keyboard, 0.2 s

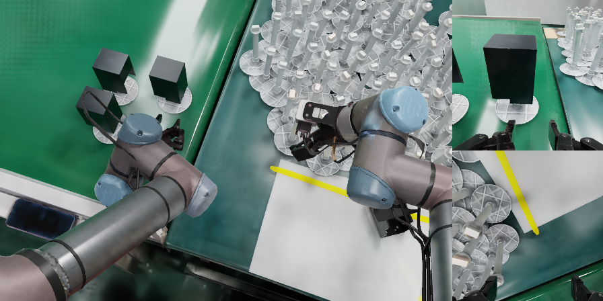R 176 894 398, -36 90 24, -70 -8 -71, 87. L -147 1006 491, 24 58 78, 96 0 -30, 44. Camera 1099, 0 93 38, 100 0 0

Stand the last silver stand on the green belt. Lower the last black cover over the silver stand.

R> d14 f5 s28 k2 e2 l1 L> x1
